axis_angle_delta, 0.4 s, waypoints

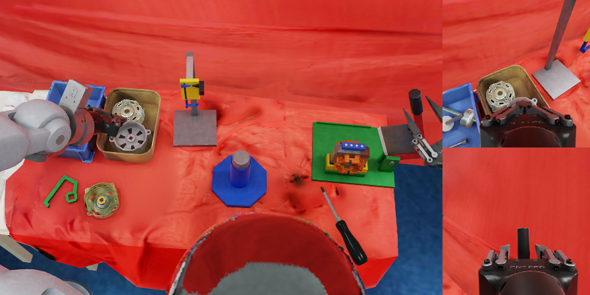R 523 -298 295, 84 53 12, 46 -81 35, 46. L 523 314 125, 56 -26 -78, -42 -91 0, 0. Camera -33 21 1107, 46 5 -89, 12 -99 0

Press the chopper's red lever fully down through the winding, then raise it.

right position: 1.3 0.7 0.3; rotation: -0.92 -0.37 0.15 0.4; gripper: 0.0
left position: -0.2 0.0 -0.2; rotation: 0.27 0.96 -0.13 0.3
